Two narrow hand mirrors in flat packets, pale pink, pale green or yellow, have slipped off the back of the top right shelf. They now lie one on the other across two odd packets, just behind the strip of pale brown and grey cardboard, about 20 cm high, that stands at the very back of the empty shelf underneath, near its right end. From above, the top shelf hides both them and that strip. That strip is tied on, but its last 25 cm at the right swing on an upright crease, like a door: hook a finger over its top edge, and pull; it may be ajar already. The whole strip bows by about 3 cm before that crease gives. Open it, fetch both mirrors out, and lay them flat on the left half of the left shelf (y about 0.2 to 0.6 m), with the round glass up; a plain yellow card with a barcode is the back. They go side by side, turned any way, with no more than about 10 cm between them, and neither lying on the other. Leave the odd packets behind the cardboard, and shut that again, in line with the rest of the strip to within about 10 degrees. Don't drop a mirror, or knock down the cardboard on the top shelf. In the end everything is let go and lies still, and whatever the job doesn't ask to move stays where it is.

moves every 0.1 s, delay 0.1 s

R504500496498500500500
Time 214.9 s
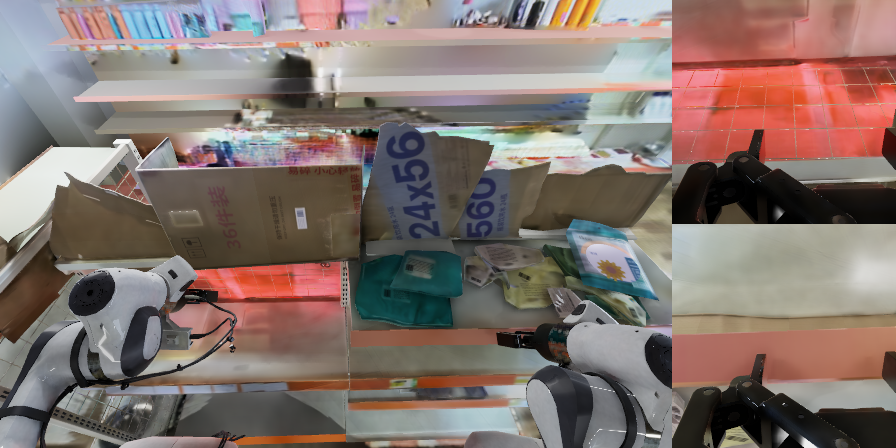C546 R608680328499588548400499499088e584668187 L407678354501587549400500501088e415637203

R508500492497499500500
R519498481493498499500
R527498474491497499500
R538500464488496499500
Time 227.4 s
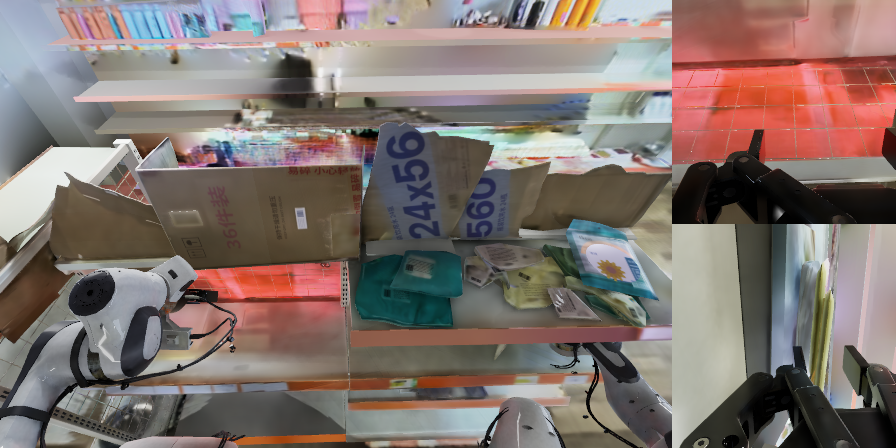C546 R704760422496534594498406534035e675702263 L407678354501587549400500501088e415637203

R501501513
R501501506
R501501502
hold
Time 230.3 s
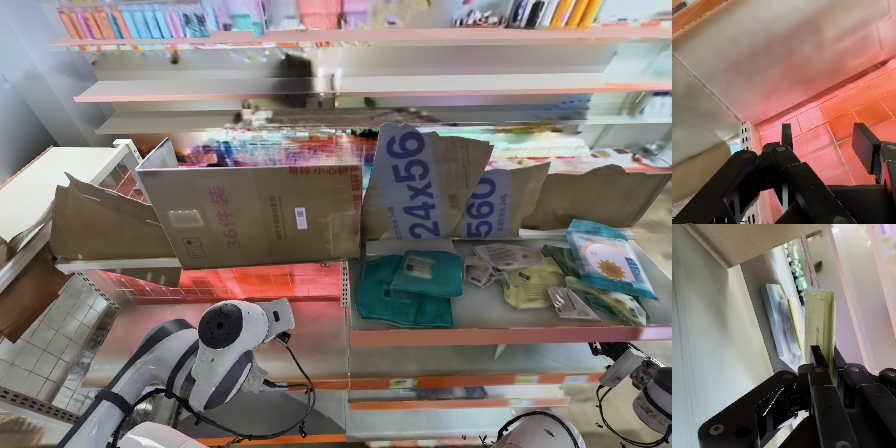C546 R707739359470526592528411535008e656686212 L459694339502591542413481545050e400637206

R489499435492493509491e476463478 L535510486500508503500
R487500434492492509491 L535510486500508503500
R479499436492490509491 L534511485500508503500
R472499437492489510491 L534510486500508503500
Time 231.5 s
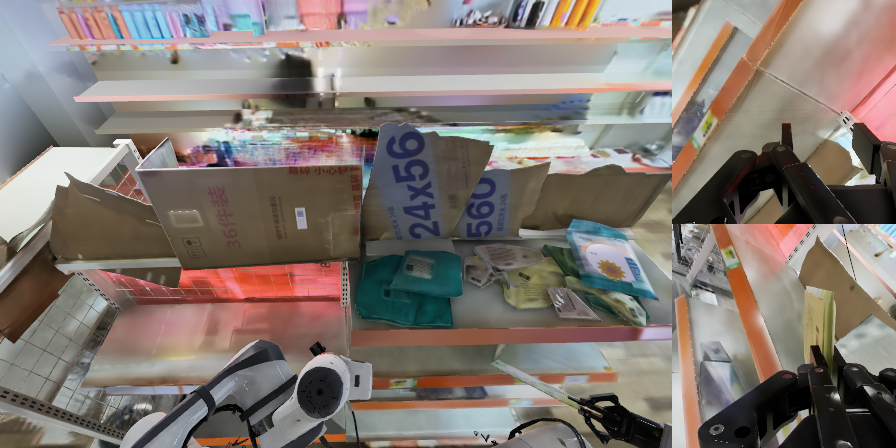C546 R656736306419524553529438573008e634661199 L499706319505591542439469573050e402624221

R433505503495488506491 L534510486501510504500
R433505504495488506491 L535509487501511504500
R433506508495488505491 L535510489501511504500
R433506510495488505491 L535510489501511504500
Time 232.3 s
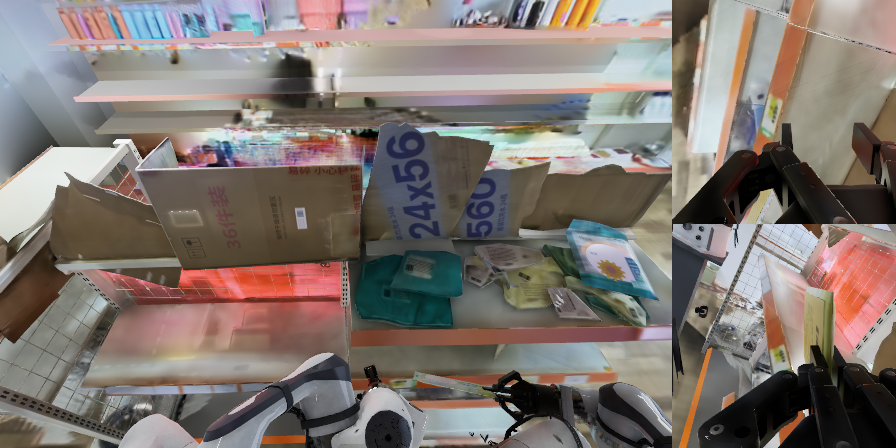C546 R600737313402512516508450586008e643661206 L527715308508590543471461588050e419614236

R433501507495489502491 L527506498500510503500
R434500505495490502491 L523506499500509503500
R444499502495492502491 L518504500501507502500
R453498500496493501491 L516503501501506501500
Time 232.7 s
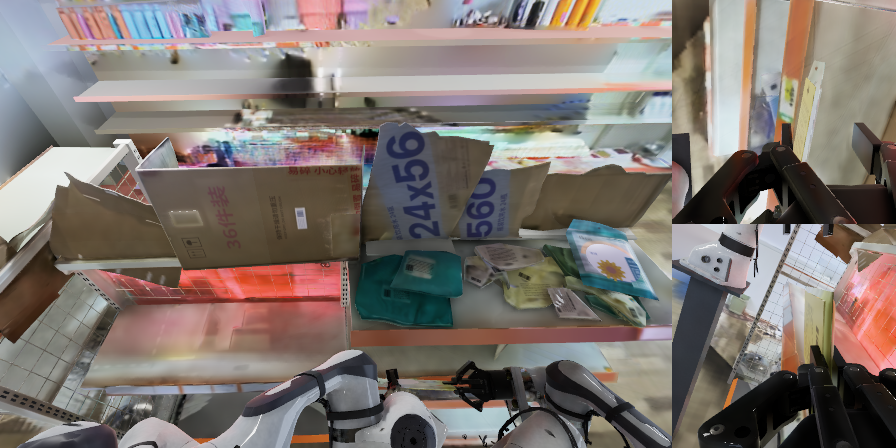C546 R573736316400508499496456590008e655664217 L537717306510590541486460591050e427611244

R471499499497496500491 L509502502501504501500
R481500499498498500491 L507502500
R493501500 L503500501
R497500500
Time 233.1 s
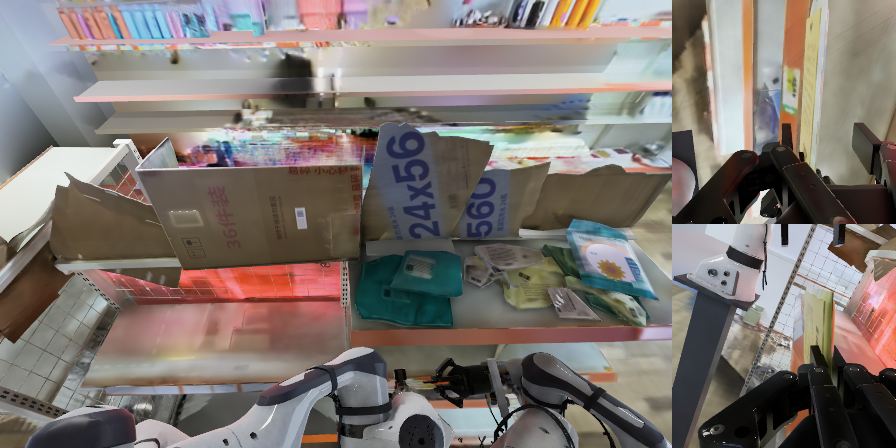C546 R561735316400506493491459591008e662667225 L541718306512590542491459591050e430611248

hold
hold
hold
hold
hold
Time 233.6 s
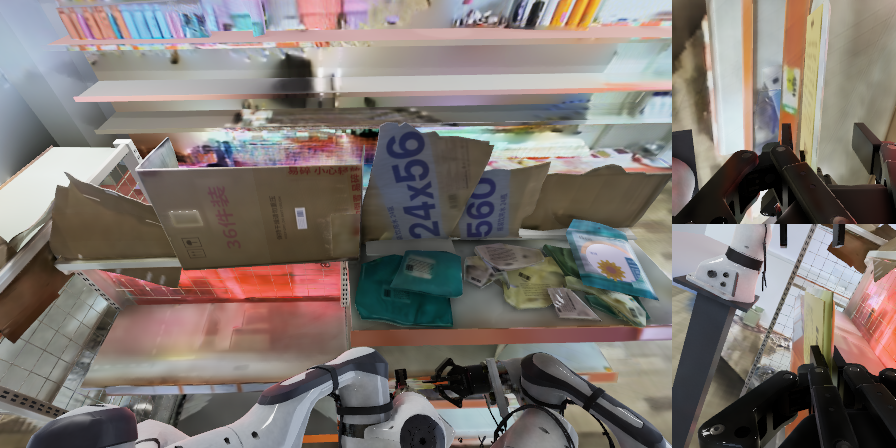C546 R561735316400507493491459591008e662667225 L541718307511590542490459591050e430611248

hold
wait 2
L501506503500501500500
L501512506500502501500
L503525512
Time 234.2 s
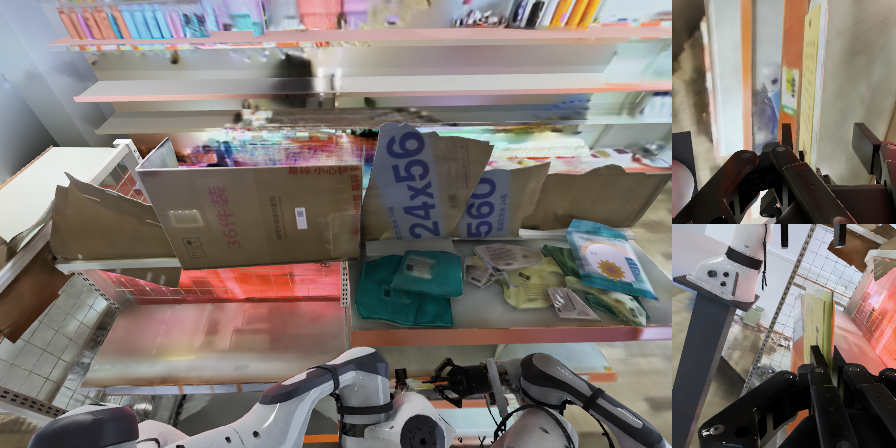C546 R561736316400507493491459591008e662667225 L541720308511590542492459591050e432611252

L505533517500502500500
L505528514
L504519510
L503505503
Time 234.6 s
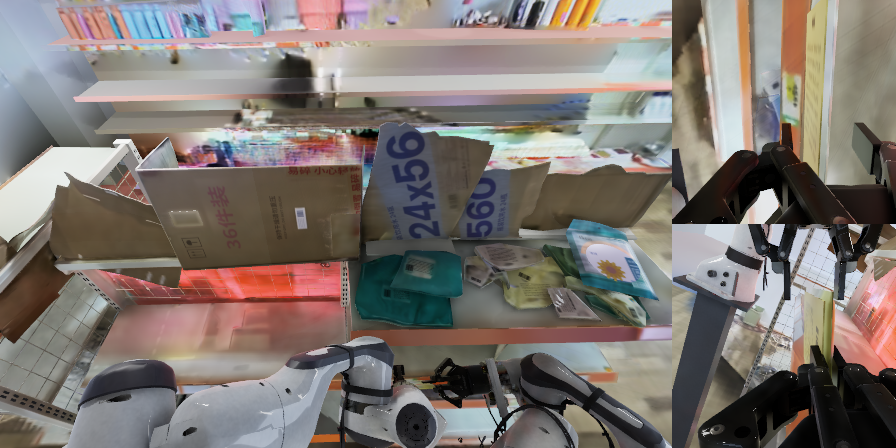C546 R561736316400507493491459591008e662667225 L542730313511590541494459591050e437610262

L501502499
hold
hold
L499501499499500500460
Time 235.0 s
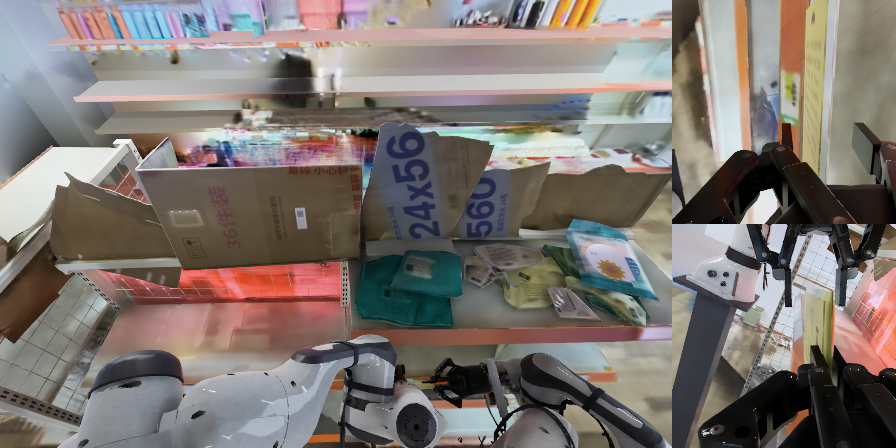C546 R561736316400507493491459591008e662667225 L543731313512590542493459591050e438610265

L499501499499500500460
L500501500500501500460
L500500500500501500463
L500501500500500500472
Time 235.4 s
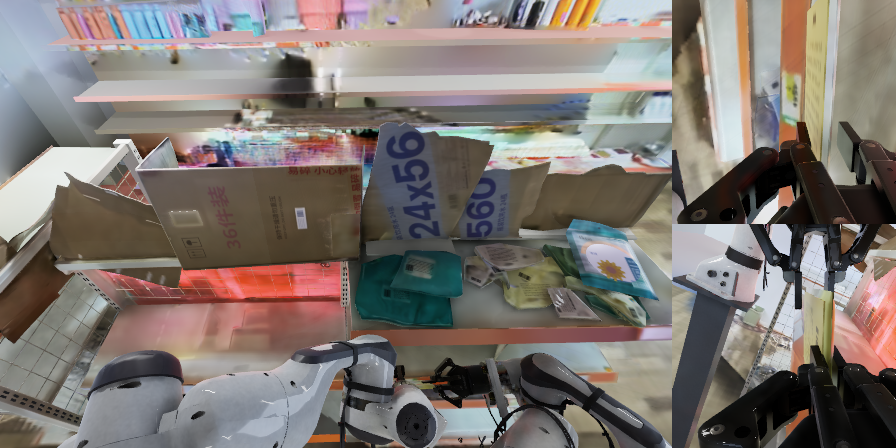C546 R561736316400507493491459591008e662667225 L543731313512590541494459591023e438610265

L500500500500500500482
L501500500500500500491
L501500500500500500491
L501500500500500500492
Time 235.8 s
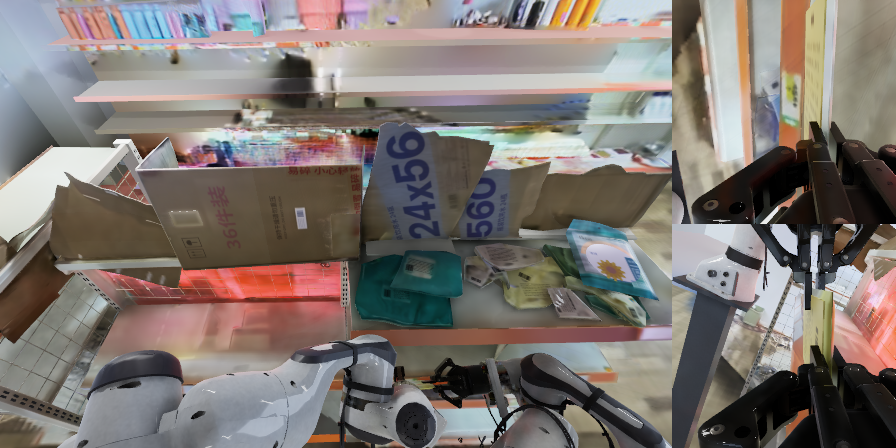C546 R561736316400507493491459591008e662667225 L542731313512590541494459591008e438610265

R501500500500500500522
R501500500500500500522
R507500500500500500521 L494500500
R512500501500500500513 L486499500
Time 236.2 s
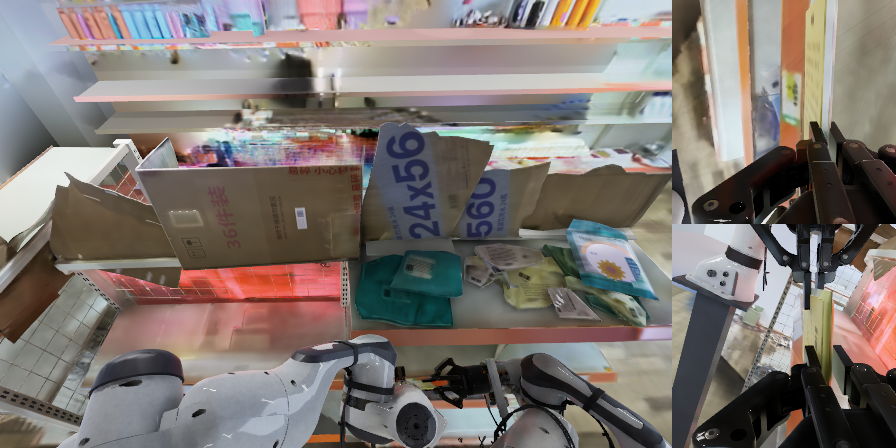C546 R561736316400507493491459591021e662667224 L543732313512590541494459591008e437610263

R528500502501501499500 L468498500501499500492
R539500503502502499500 L456497500502497500492
R555501504504506498500 L442500506504493499492
R562502505505508498500 L436503512505490499492
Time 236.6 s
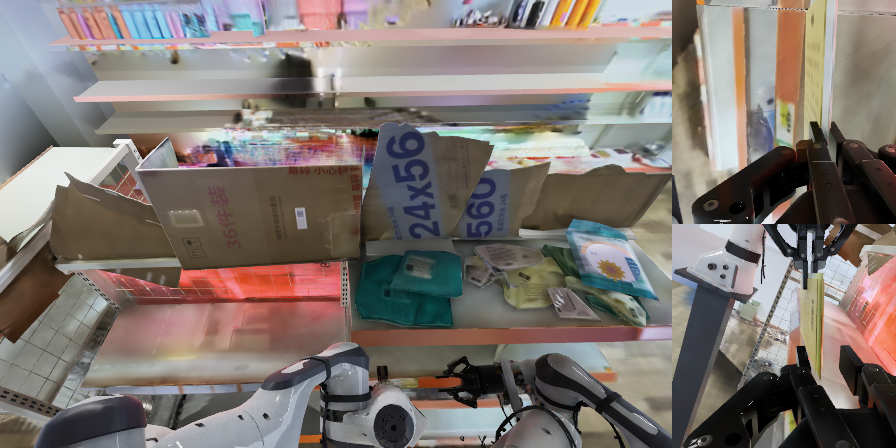C546 R577737318400509498495457590030e657666218 L526731315508589545489456589008e431612247

R565503506507511496500 L434508522507486500492
R564504507508512495500 L437510526509482500492
R562506511509515493500 L442513532511479502492
R562506514510516493500 L443515536512478504492
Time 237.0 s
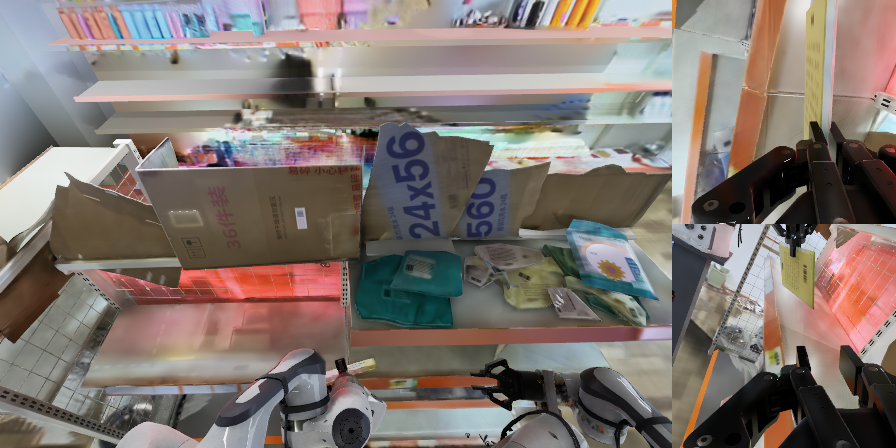C546 R601739320402515516506449586030e649665209 L502735324497584554470448580008e426615234

R561507520510516491500 L445516537511477505492
R559508525509516490500 L444516537510477506492
R555510532508515489500 L443515534508478507492
R553511537508515489500 L441515532507479508492
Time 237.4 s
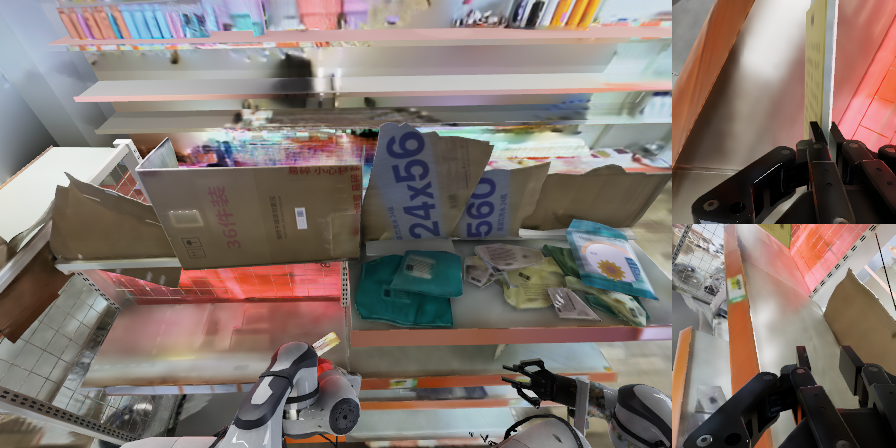C546 R630743329414525545519435573030e645668204 L474742342468573560449433554008e443620230

R549512543508514489500 L440513528505481507492
R547512546507513489500 L438511525503483507492e537507526
R543512548506513489500 L436509521502485506492e531506528
R544512549506513489500 L435508519501485506492
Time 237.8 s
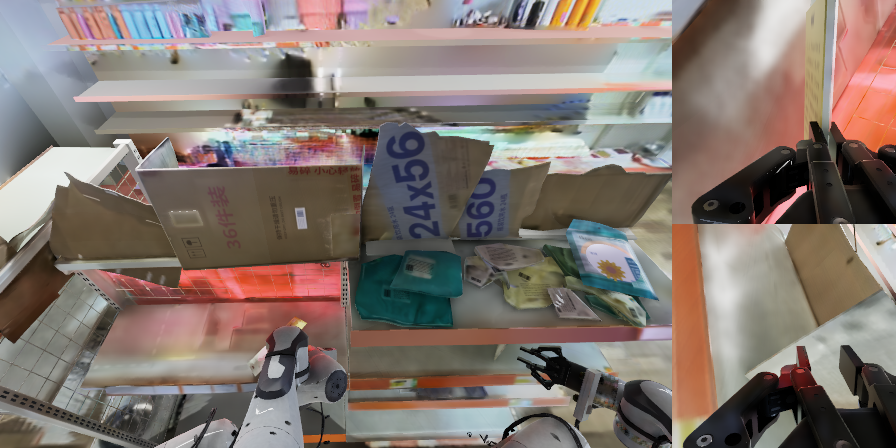C546 R648747345428532562522426563030e649675206 L452746352448567553445426538008e457624237

R543511549506512489500 L434507515501486505492
R543511550506512489500 L434505514501487505492
R546511549505513488500 L433503511500489505492
R547510547505514487500 L432502509500489504492
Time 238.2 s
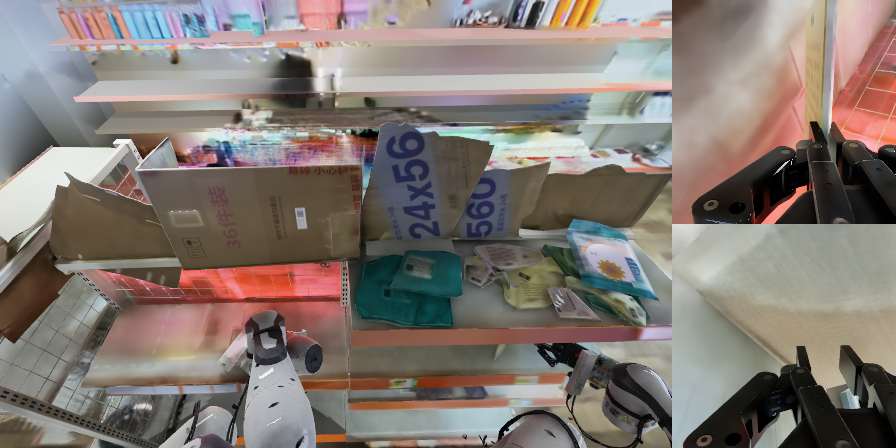C546 R668751364447536577520418553030e658682214 L424749358433561542444421525008e469627250

R550508544506515487500 L431499506500490504492
R550507543506515487500 L432498504499490504492
R548508546505514486500 L432497502499490504492
R545508549504513486500 L432497502499491503492
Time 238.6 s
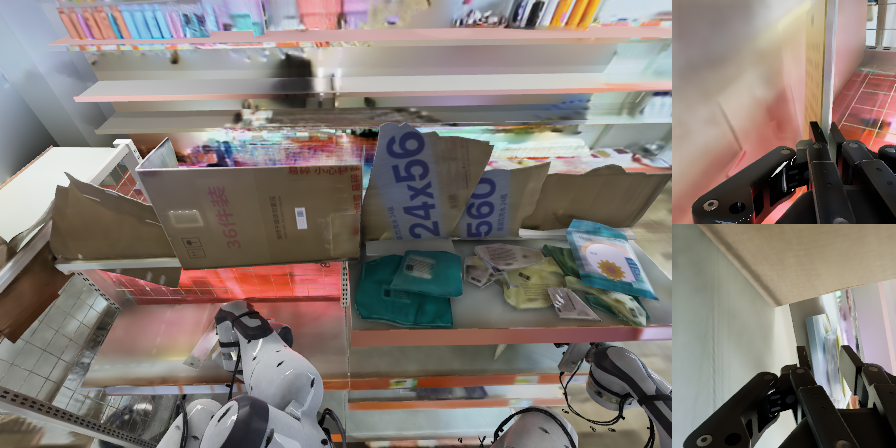C546 R689754382473537589515411542030e666689226 L395748361423557530445418516008e478634266

R536509556503511487500 L431497501499492503492
R529511558502508487500e517509561 L431497499499492503492
R518509552501504490500e512506556 L432499499499491503492
R512506545500501493500 L431501499499492503492
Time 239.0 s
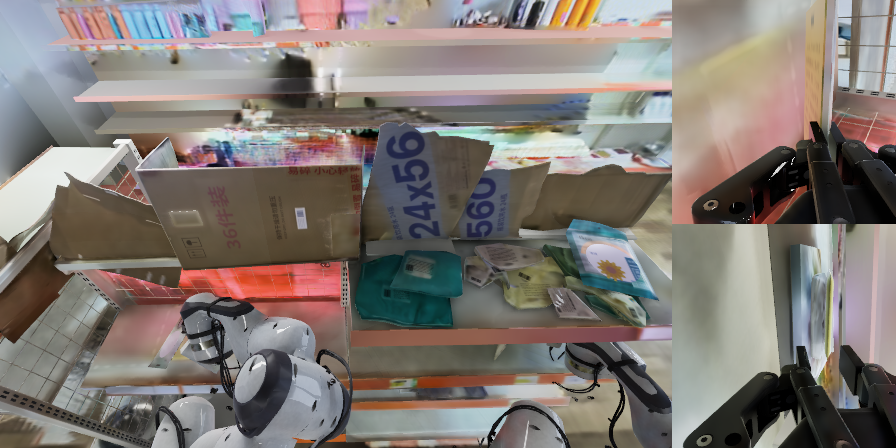C546 R703758403493537592504407538030e674695246 L366746361418554518447416510008e481643289

R506503528500500496500 L432507499499493503492
R504502517501500497500 L433511498499493503492
R501500506 L448520499500495502492
R502499502 L460524501500497501492
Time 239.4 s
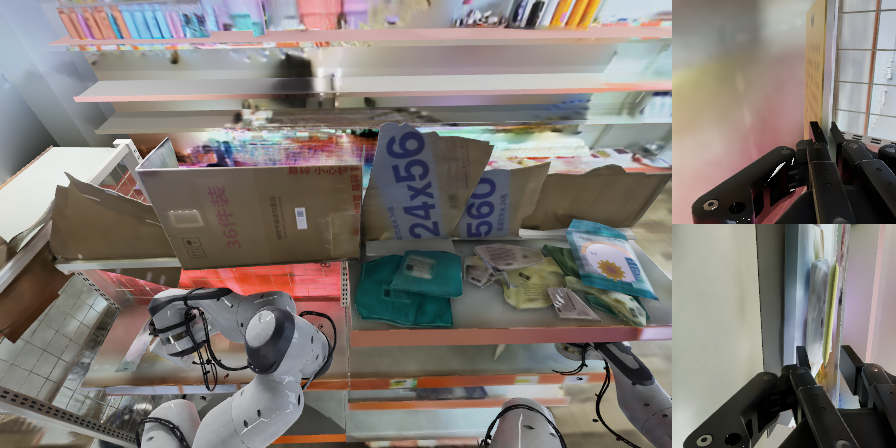C546 R705760414495538592499407538030e676696258 L336750361414551507449414504008e474659317

R502497501 L480524500
R500497501 L491521500
R500498502 L500515501
R500498501 L499513499
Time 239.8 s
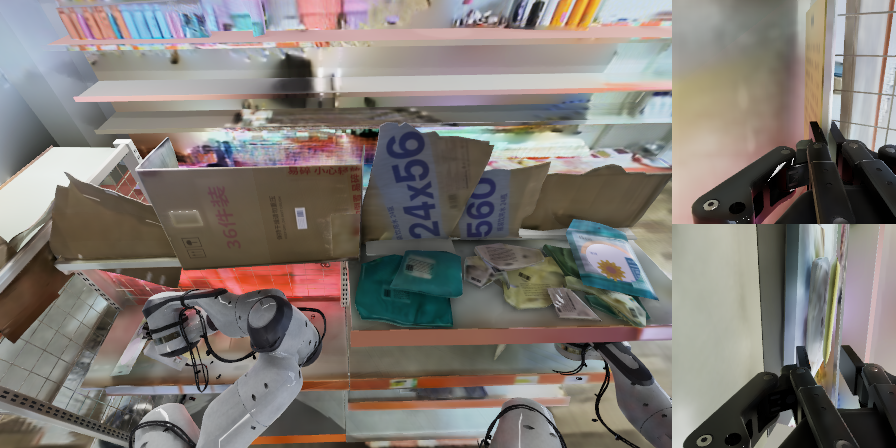C546 R706760414495538593499407538030e676697258 L331759362414551506450414504008e470670326

L498508499
L497502500
L498499500
hold
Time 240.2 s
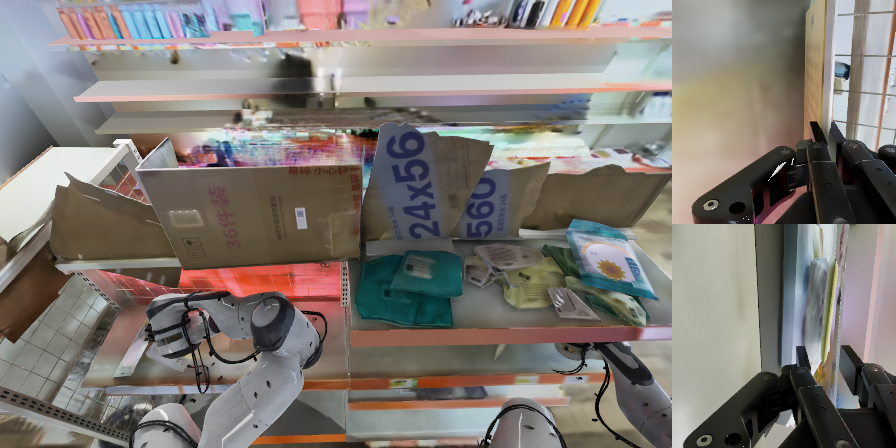C546 R706760414495537593498407537030e676697258 L331762362414550507450414504008e471673327

L499499498
L499499498
L499499499
hold
hold
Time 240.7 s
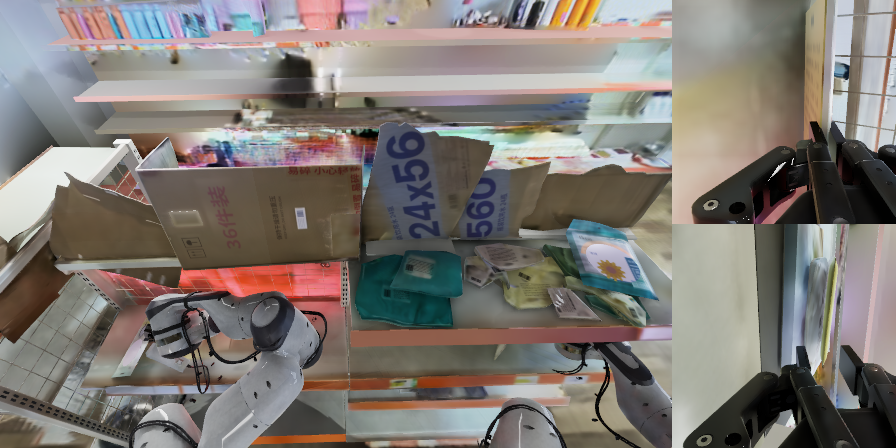C546 R706760414495537593498407537030e676697258 L331761362414550506450413504008e471673327

hold
R500501505 L502504500500500500522
R499501509 L504508499500500500522
R498502521501500500500 L512513499500499500521
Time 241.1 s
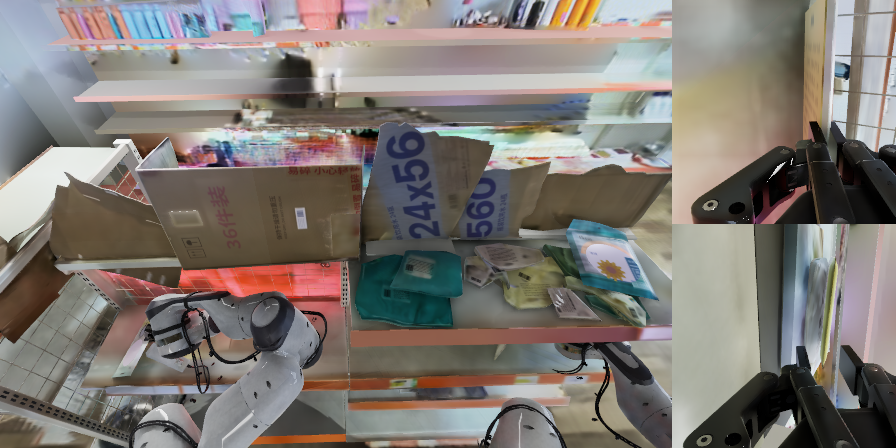C546 R706760415495538593498407538030e676697260 L331762361414550506450414504013e471673326

R498503529 L518513499500499501512
R499503532 L529507500
R500502531 L535502498
R500500526 L536493497
